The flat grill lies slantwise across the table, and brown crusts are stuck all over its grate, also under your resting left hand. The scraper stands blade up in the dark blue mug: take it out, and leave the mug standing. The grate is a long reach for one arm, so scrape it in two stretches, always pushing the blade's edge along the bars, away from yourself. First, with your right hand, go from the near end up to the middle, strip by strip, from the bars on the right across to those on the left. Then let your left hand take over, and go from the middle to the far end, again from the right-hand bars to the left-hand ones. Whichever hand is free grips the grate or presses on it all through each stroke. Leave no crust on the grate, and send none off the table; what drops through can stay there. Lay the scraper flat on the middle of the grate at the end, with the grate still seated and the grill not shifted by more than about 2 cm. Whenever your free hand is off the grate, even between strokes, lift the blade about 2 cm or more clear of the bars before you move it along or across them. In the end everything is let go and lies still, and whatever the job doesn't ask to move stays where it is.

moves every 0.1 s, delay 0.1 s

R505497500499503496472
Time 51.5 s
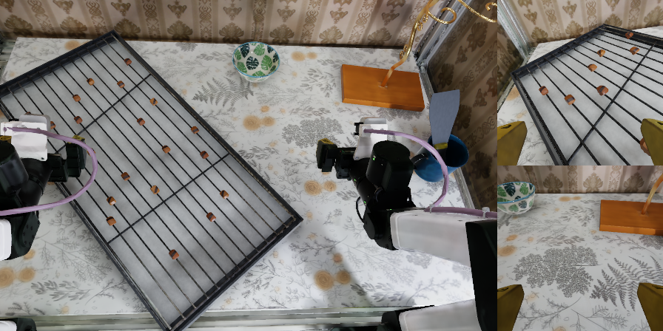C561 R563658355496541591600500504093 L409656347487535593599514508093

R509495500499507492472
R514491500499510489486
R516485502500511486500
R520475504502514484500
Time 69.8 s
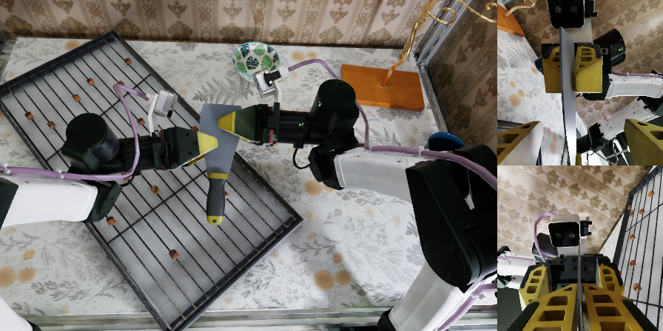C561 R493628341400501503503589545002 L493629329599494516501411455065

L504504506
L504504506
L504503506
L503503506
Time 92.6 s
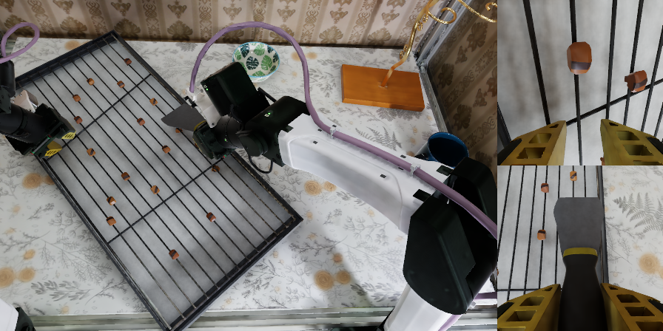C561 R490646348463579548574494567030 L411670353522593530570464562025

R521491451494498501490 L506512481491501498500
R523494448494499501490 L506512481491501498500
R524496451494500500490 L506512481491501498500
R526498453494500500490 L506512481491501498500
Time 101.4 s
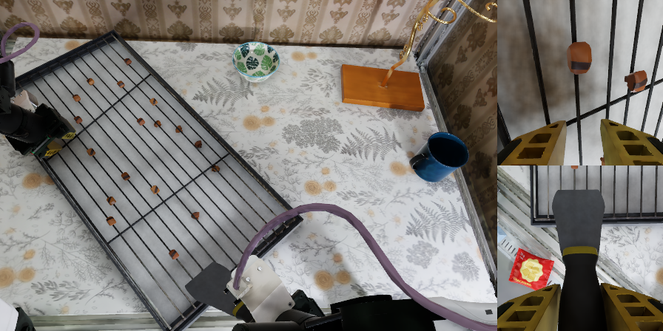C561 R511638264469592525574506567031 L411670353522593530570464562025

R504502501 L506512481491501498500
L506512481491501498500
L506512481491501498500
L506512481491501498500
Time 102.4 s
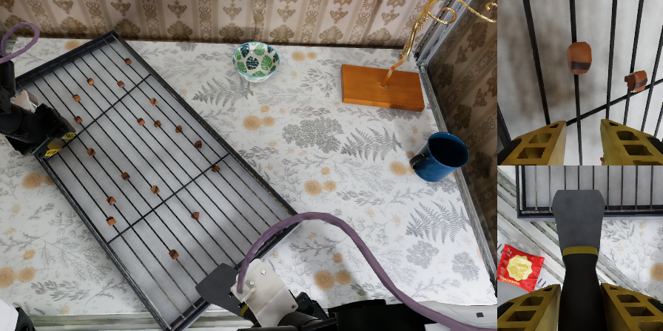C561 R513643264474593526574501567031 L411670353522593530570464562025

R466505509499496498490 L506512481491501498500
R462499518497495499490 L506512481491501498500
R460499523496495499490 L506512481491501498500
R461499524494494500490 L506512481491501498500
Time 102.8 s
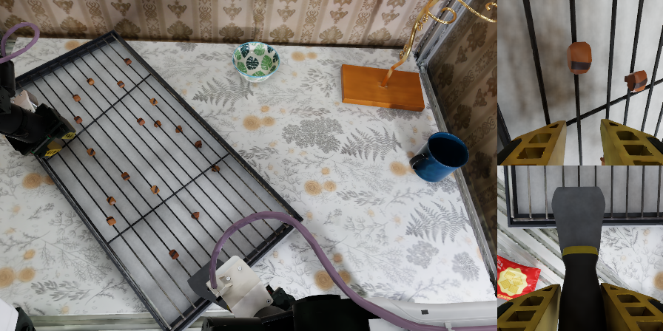C561 R507647268480594528575496566031 L411670353522593530570464562025

R461500523494493500490 L506512481491501498500
R461500525494493501490 L506512481491501498500
R460501528495493501490 L506512481491501498500
R461501530495494502490 L506512481491501498500
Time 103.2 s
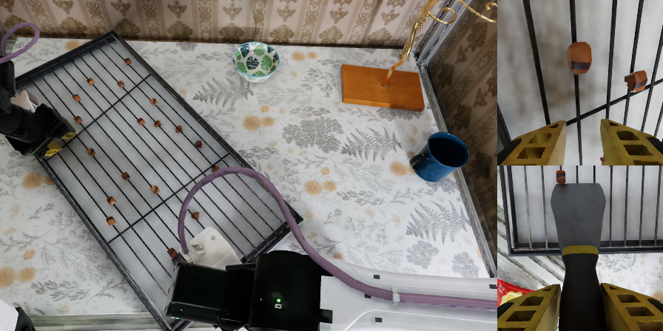C561 R499647277483595526575496566031 L411670353522593530570464562025

R460502532496494502490 L506512481491501498500
R460502533496494503490 L506512481491501498500
R461503531497494503490 L506512481491501498500
R461504532497495504490 L506512481491501498500
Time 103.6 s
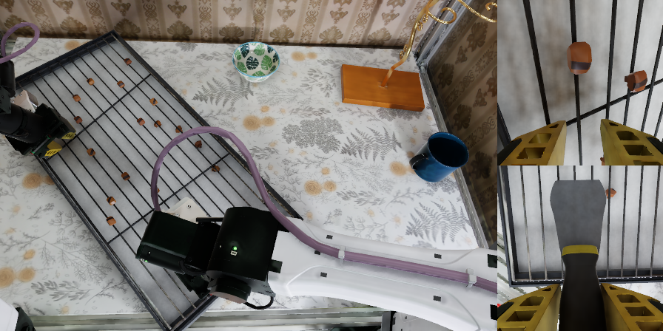C561 R490647288484596525575495566031 L411670353522593530570464562025

R460504533498495504490 L506512481491501499500
R462505532498495504490 L506512481491501498500
R461506533499495505490 L506512481491501498500
R461507534499495505490 L506512481491501498500
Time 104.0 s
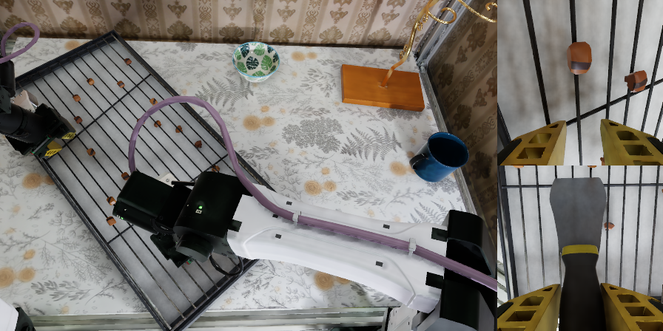C561 R482648299484595525575495566031 L411670353522593530570464562025

R462507533499495506490 L506512481491501498500
R461508535500495506490 L506512481491501498500
R461509536501496507490 L506512481491501498500
R462509533501496507490 L506512481491501498500
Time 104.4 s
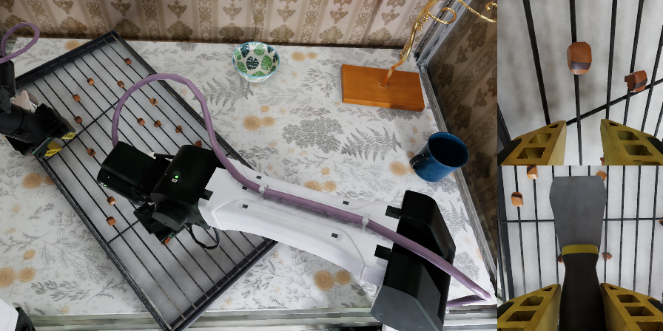C561 R474650309482595527575495566031 L411670353522593530570464562025

R462510535502496507490 L506512481491501498500
R462510537503496507490 L506512481491501498500
R464510536503496507490 L506512481491501498500
R467492534504498511490 L506512481491501498500
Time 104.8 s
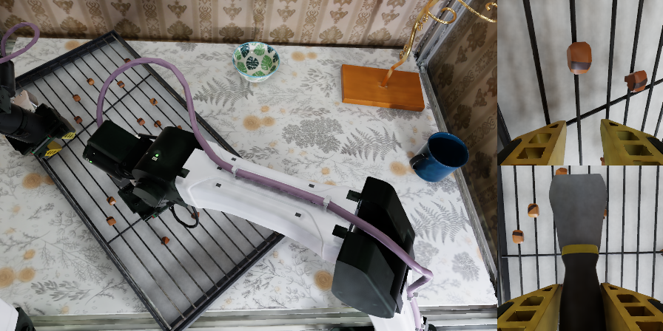C561 R465652318479593530575496566031 L411670353522593530570464562025

R470473532506499514490 L506512481491501498500
R481470511503499512490 L506512481491501498500
R492475490500498509490 L506512481491501498500
R503485473497498505490 L506512481491501498500
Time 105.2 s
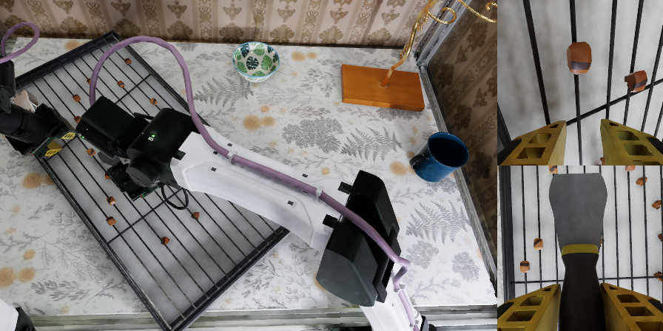C561 R461647325474590534576498565031 L411670353522593530570464562025

R508482469496499505490 L506512481491501498500
R505476468497499507490 L506512481491501498500
R508477467496500506490 L506512481491501498500
R515483465495500503490 L506512481491501498500
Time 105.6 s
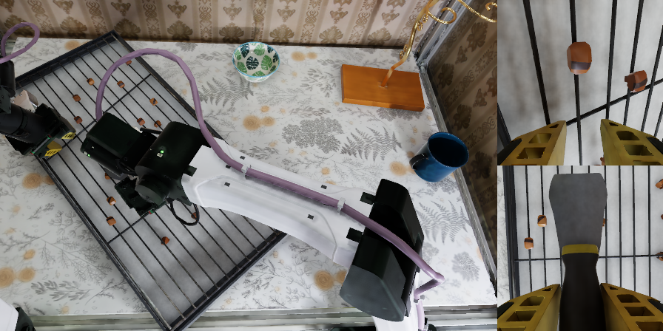C561 R466645316475592531576499565031 L411670353522593530570464562025

R517488466494500502490 L506512481491501498500
R519490463494500501490 L506512481491501498500
R519489461494500501490 L506512481491501498500
R518489462494500502490 L506512481491501498500
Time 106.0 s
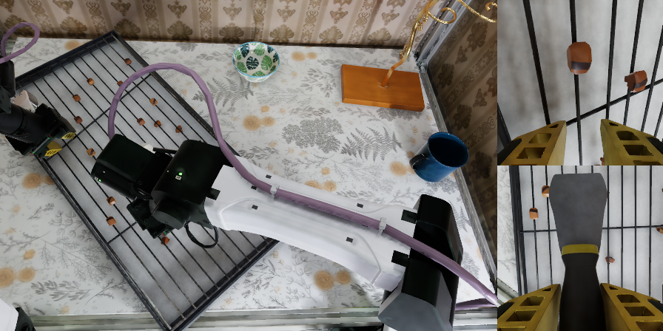C561 R473643306477593528576499565031 L411670353522593530570464562025

R518489461495500502490 L506512481491501498500
R520490461494500502490 L506512481491501498500
R519491463494500501490 L506512481491501498500
R520492462494501501490 L506512481491501498500
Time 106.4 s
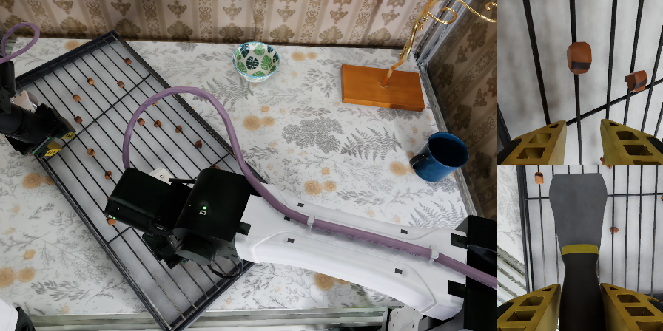C561 R481641294478594525575500566031 L411670353522593530570464562025

R521494461494501501490 L506512481491501498500
R521496462494501500490 L506512481491501498500
R522496462494501500490 L506512481491501498500
R522497462494502500490 L506512481491501498500
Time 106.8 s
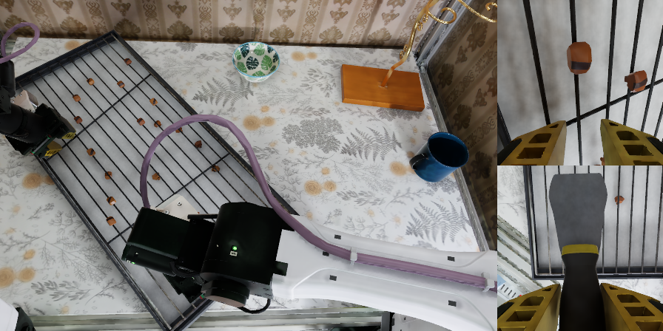C561 R488640283480595522575501566031 L411670353522593530570464562025

R522498463494502500490 L506512481491501498500
R522499462494502499490 L506512481491501498500
R522499462494503499490 L506512481491501498500
R522501464494503499490 L506512481491501498500
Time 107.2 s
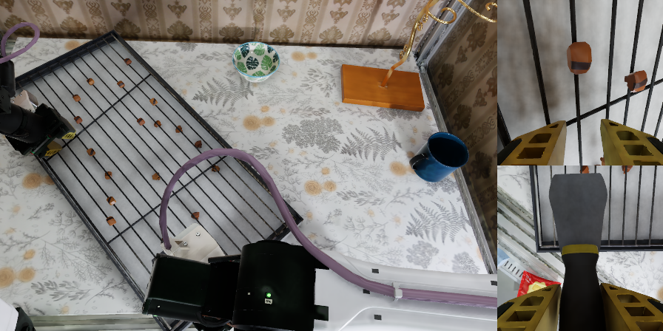C561 R495639272480596519575502566031 L411670353522593530570464562025

R522502464494502499490 L506512481491501498500
R523503463494501499490 L506512481491501498500
R521503463494501499490 L506512481491501498500
R506510477496500496490 L506512481491501498500
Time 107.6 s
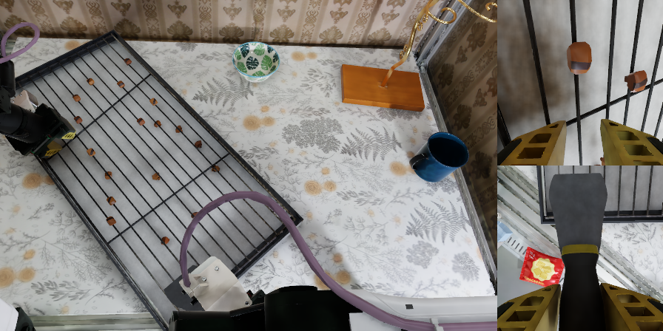C561 R502640260480597516574504567031 L411670353522593530570464562025

R490516491497499493490 L506512481491501498500
R480519504498498491490 L506512481491501498500
R474518509498497492490 L506512481491501498500
R466509517497497497490 L506512481491501498500
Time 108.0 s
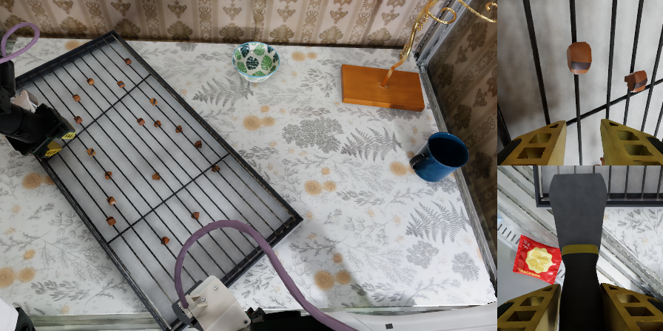C561 R502645257489598516574498567031 L411670353522593530570464562025

R461502522497496501490 L506512481491501498500
R462503522496496502490 L506512481491501498500
R461504522496495502490 L506512481491501498500
R460505523496495503490 L506512481491501498500
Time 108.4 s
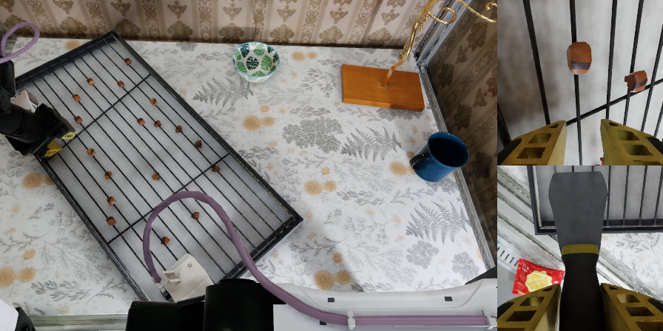C561 R494646265491598517575495566031 L411670353522593530570464562025

R460505522496495503490 L506512481491501498500
R460506525497495503490 L506512481491501498500
R460506527497495503490 L506512481491501498500
R461506527497495503490 L506512481491501498500
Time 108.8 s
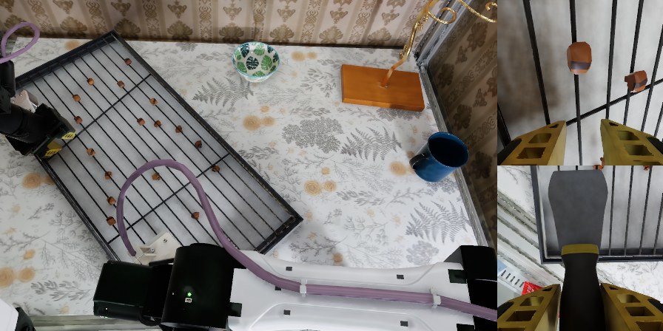C561 R485647274490598517574496567031 L411670353522593530570464562025

R461507529498496504490 L506512481491501498500
R461508529498496504490 L506512481491501498500
R462509527499496504490 L506512481491501498500
R461510529500496504490 L506512481491501498500
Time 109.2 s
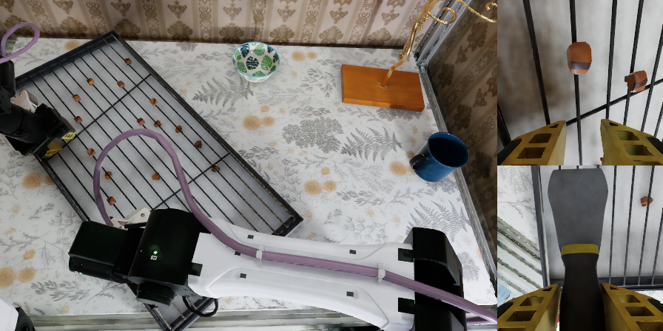C561 R475648283489598519575496566031 L411670353522593530570464562025

R461511531500496504490 L506512481491501498500
R461512535501496504490 L506512481491501498500
R462513537503497504490 L506512481491501498500
R462514538504497505490 L506512481491501498500
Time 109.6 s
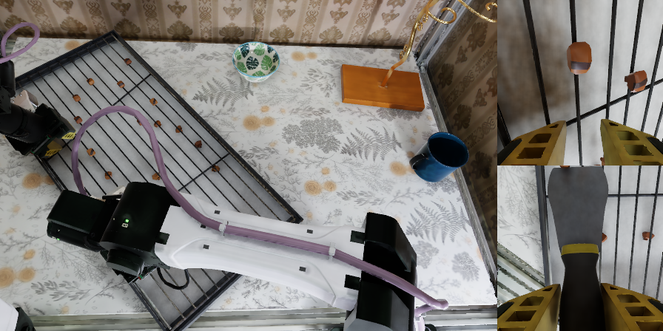C561 R466650292486597520574497567031 L411670353522593530570464562025

R463514538505497504490 L506512481491501498500
R462515540506497505490 L506512481491501498500
R462516543506498505490 L506512481491501498500
R465516542507498505490 L506512481491501498500
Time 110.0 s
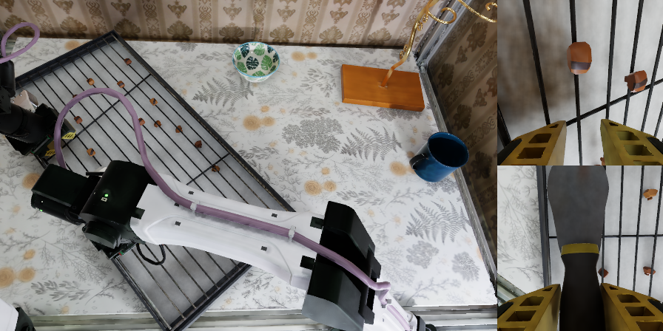C561 R456652302482595524575497567031 L411670353522593530570464562025

R468502537507499508490 L506512481491501498500
R473488531507499510490 L506512481491501498500
R471477528507500514490 L506512481491501498500
R468471529509501517490 L506512481491501498500
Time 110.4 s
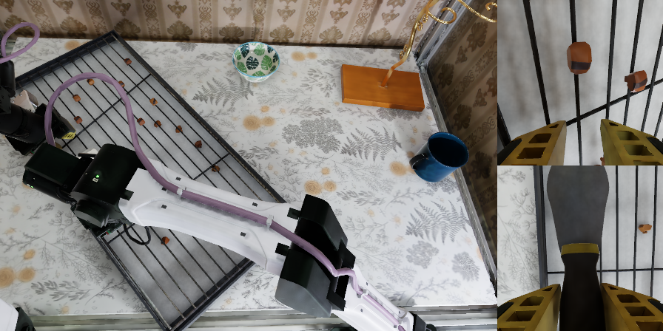C561 R449651311477593530576498565031 L411670353522593530570464562025

R476482524509505516490 L506512481491501498500
R485493518509509514490 L506512481491501498500
R493496513509512513490 L506512481491501498500
R494484512510514516490 L506512481491501498500
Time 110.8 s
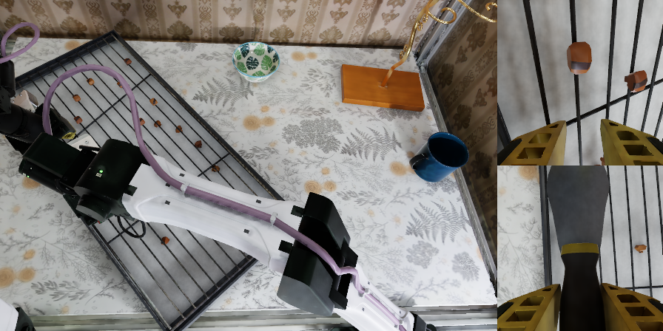C561 R447651315473589536579499562031 L411670353522593530570464562025

R499477512513517518490 L506512481491501498500
R503478509515518518490 L506512481491501498500
R510487508515520515490 L506512481491501498500
R512495510515521513490 L506512481491501498500
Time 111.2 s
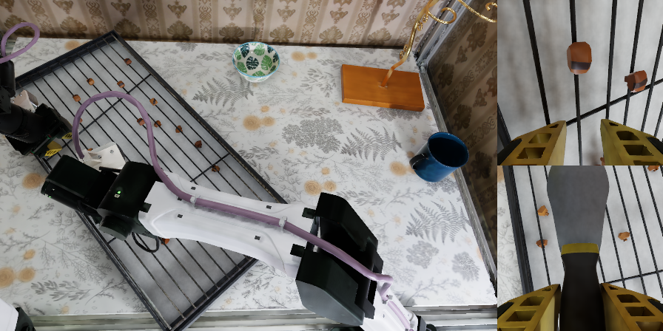C561 R454655316477585547587497549031 L411670353522593530570464562025

R513500514516522513490 L506512481491501498500
R515501515516522513490 L506512481491501498500
R509502514514518512490 L506512481491501498500
R501500513513514512490 L506512481491501498500
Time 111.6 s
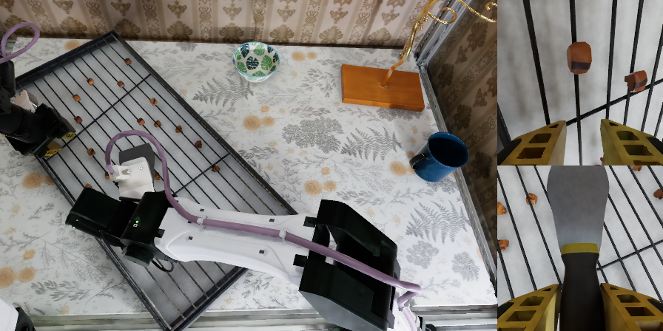C561 R463662316486579560595493531031 L411670353522593530570464562025

R495499512511510511490 L506512481491501498500
R493499510509508510490 L506512481491501498500
R494501508506505507490 L506512481491501498500
R496504506505504505490 L506512481491501498500
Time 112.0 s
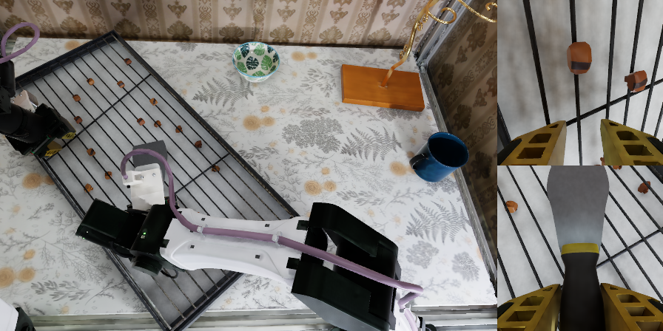C561 R465665317489574566597495522031 L411670353522593530570464562025

R497506504504502503490 L506512481491501498500
R498508504503502502490 L506512481491501498500
R497508504503502502490 L506512481491501498500
R496508503503501502490 L506512481491501498500
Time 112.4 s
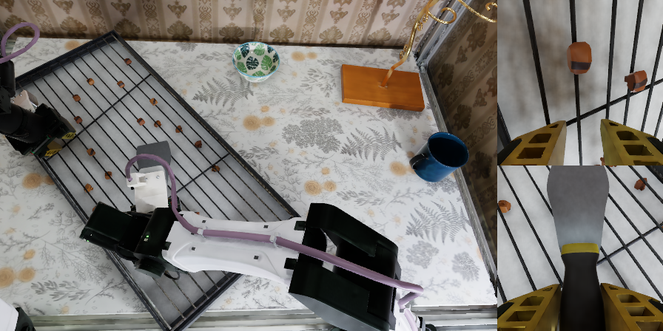C561 R467667318490574567598495520031 L411670353522593530570464562025

R497510503503501502490 L506512481491501498500
R497511503 L506512481491501498500
R496508503502501502490 L506512481491501498500
R495506503 L506512481491501498500
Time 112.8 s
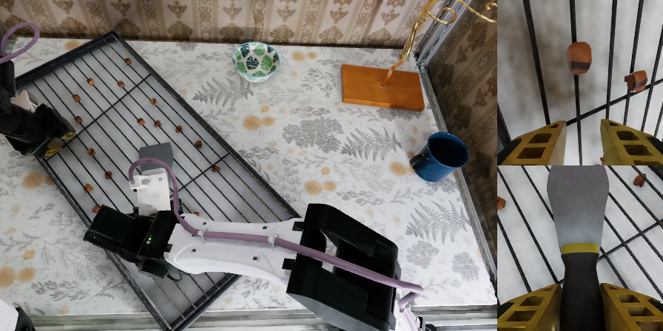C561 R467668317490573567598495520031 L411670353522593530570464562025

R495505503 L506512481491501498500
R495505503 L506512481491501498500
R495505503 L506512481491501498500
R495505503 L506512481491501498500
R496505503 L506512481491501498500
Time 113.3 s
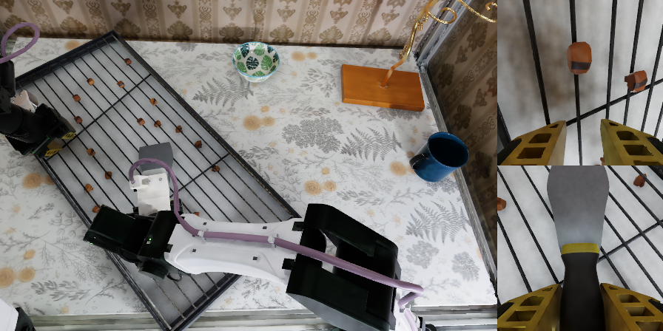C561 R467668318490573568598496519031 L411670353522593530570464562025

R497506502 L506512481491501498500
R498506502 L506512481491501498500
R500505501 L506512481491501498500
R500502500 L506512481491501498500
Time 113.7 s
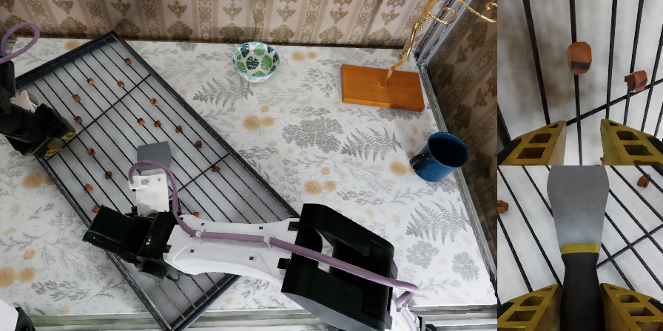C561 R466669318489572569598497519030 L411670353522593530570464562025

L506512481491501498500
L506512481491501498500
R500501500500500499530 L506512481491501498500
R500500500500500499530 L506511481491501498500
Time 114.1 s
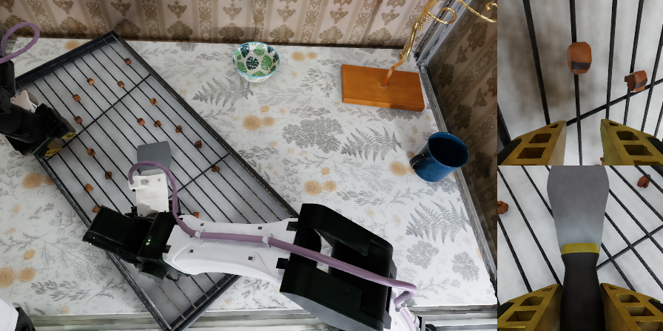C561 R466669318489572569598497519032 L411670353522593530570464562025

R500500499500500499525 L506511481491501498500
R500500499 L506511481491501498500
R500499499 L506498481494501501500
L505485481496502503500
R500486496 L505472481499503505500
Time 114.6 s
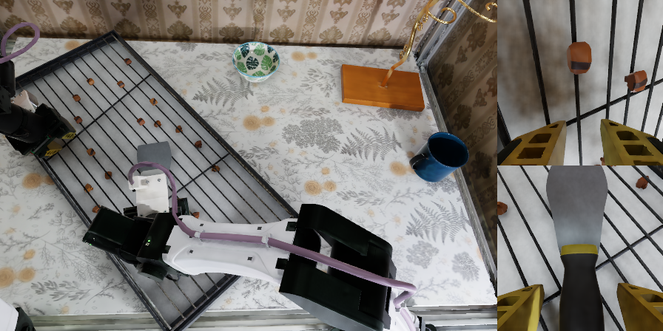C561 R466669319489571570598497518059 L411670353521593529570464562025

R501473494 L504459482502503507500
R503463492499499500500 L505452484506503508500
R507455492 L507450485510504510500
R520456493499496503500 L514462479511504511500
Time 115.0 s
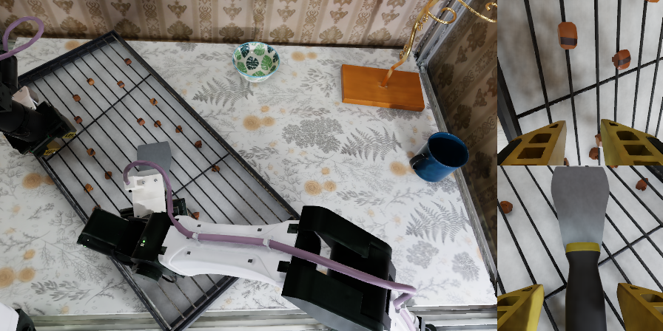C561 R466667317491572569598495519059 L414663350516594531574468559025

R528457495499493506500 L519474475511504511500
R538467496499490507500 L523482474513504512500
R538478497498486507500 L523482481517503513500
R536486500498485508500 L523480485520502513500
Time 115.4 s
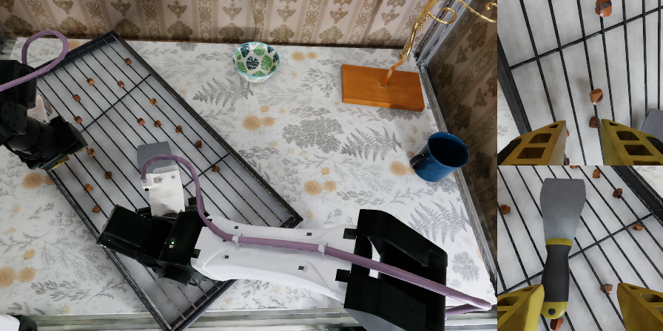C561 R476659315487572568597496523059 L423660339510594534581473551025

R532486500498483509500 L523477489522501512500
R528484498498482511500 L522477491523500512500
R526482498499481512500 L522477491523499512500
R526482497499480512500 L521478490523498512500
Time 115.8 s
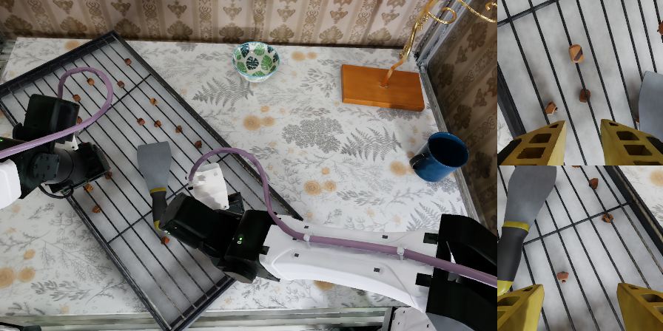C561 R492659315479574564594498533059 L434661331501589545589479541025

R526483496500480512500 L521478490523498511500
R526484495500479511500 L520478490523497510500
R526485494500478511500 L520478490523497510500
R525486494500478511500 L520477490523497509500
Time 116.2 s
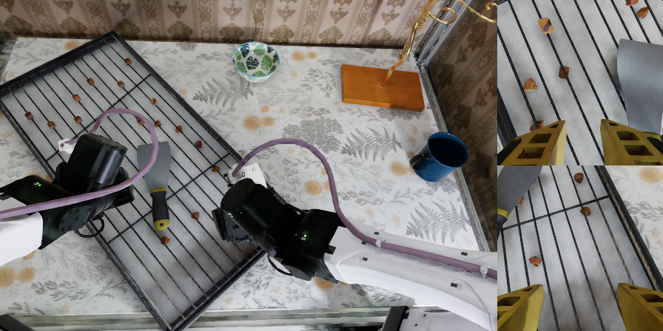C561 R506658316468575558590505543059 L445661323493582557594486532025

R525486492501477511500 L520477489524497509500
R525487490501476511500 L520477488524496508500
R524488489501475511500 L520478488523496508500
R511489488501478509500 L509480496518494505500
